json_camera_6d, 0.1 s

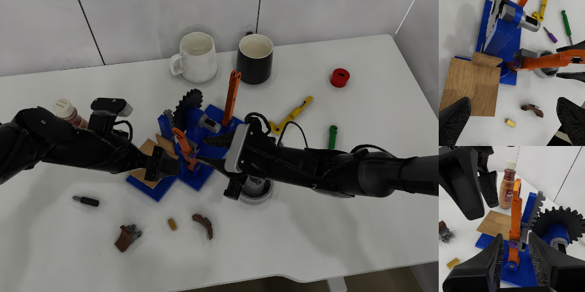R -22 8 621, -87 -14 47, 30 -91 29, 29. L -119 28 622, 56 19 81, 80 13 -59, 100. Camera 687, 0 -50 -86
{"right": {"position": [-0.022, 0.008, 0.621], "rotation": [-0.383, -0.395, -0.835, 0.303, -0.908, 0.291], "gripper": 0.029}, "left": {"position": [-0.119, 0.028, 0.622], "rotation": [0.212, -0.974, 0.078, 0.800, 0.127, -0.586], "gripper": 0.100}}

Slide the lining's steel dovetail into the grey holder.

{"right": {"position": [-0.014, 0.036, 0.628], "rotation": [-0.545, -0.240, -0.803, 0.206, -0.967, 0.149], "gripper": 0.029}, "left": {"position": [-0.119, 0.029, 0.622], "rotation": [0.213, -0.974, 0.076, 0.800, 0.129, -0.586], "gripper": 0.100}}
